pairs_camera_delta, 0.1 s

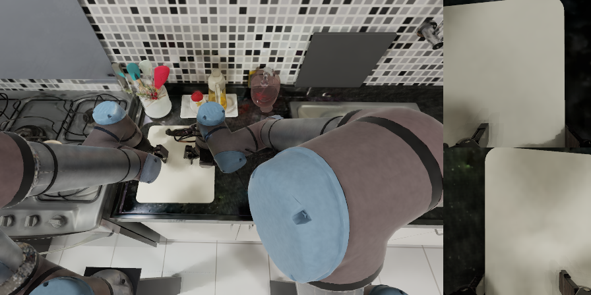R -69 59 882, -14 49 86, -99 -9 -11, 87. L -263 55 885, 16 49 86, -99 6 15, 88. Camera 806, -1 -49 -87

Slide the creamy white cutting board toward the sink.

R: position x=-3 y=-7 z=-10 rotation rx=+0.3 ry=-0.4 rz=+0.1 grip=+1 | L: position x=+2 y=-5 z=-9 rotation rx=+0.1 ry=+0.3 rz=+0.0
